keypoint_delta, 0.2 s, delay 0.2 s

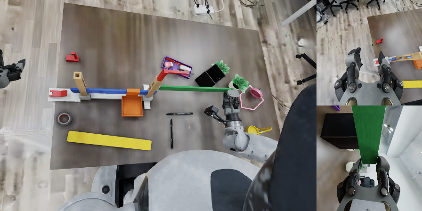R 553 735 289, -6 0 100, -1 -100 0, 44. L -300 605 275, 10 56 82, 99 0 -12, 47. Camera 875, 25 94 25, 97 -26 0

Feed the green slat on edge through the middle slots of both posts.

R493510499499457500500545500 L500500500500500500500500500
